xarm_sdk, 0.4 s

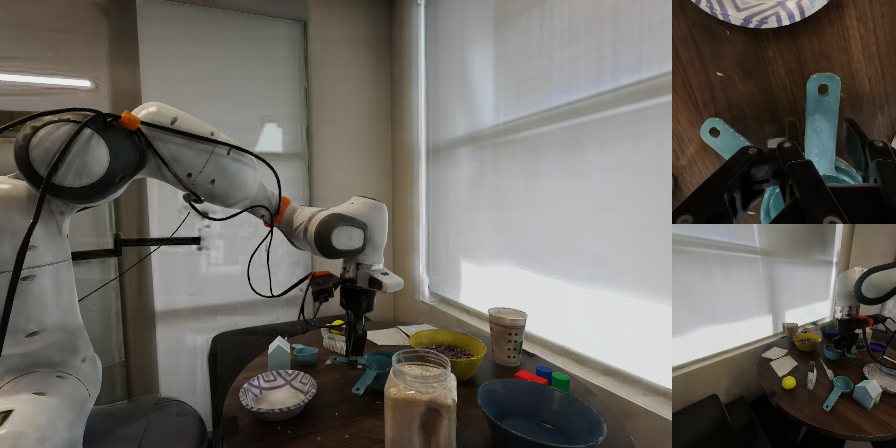R 493 59 63, -12 5 -99, 37 93 1, 37. Camera 165 -540 392, 45 89 -5, 89 -45 -2
arm.set_servo_cartesian([493.3, 59.3, 62.6, 179.6, -7.4, 158.2])
arm.set_gripper_position(361)

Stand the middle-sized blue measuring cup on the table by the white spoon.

arm.set_servo_cartesian([492.4, 58.1, 62.4, 179.9, -7.3, 158.4])
arm.set_gripper_position(327)
